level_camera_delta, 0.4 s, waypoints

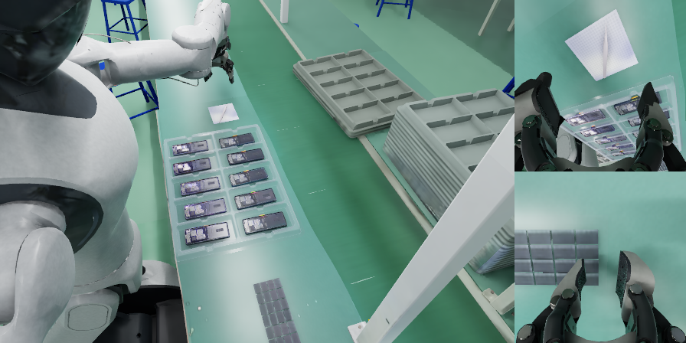R 117 818 32, 45 88 14, 27 1 -96, 34. L -143 709 1136, 0 100 0, 98 0 -19, 83. Camera 845, 0 73 68, 100 0 0

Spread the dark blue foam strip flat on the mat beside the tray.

R491428497499500499544 L500500500500500500501
